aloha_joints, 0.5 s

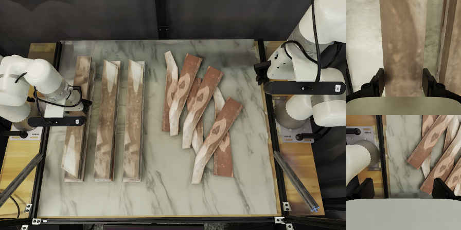R joints -2 -63 -36 1 99 -91, 2 -360 299, 0 0 -100, 1 100 0, 88. L joints 1 -46 -5 -1 50 91, 3 312 72, 0 0 -100, 1 -100 0, 61. Camera -343 -59 954, 34 0 -94, -1 -100 -1
[0.022, -0.796, -0.086, -0.013, 0.877, 1.585, 0.68, -0.033, -1.099, -0.627, 0.016, 1.719, -1.596, 0.99]

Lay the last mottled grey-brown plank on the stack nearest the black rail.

[0.018, -0.724, -0.060, -0.013, 0.777, 1.583, 0.59, -0.033, -1.099, -0.627, 0.016, 1.719, -1.596, 1.00]
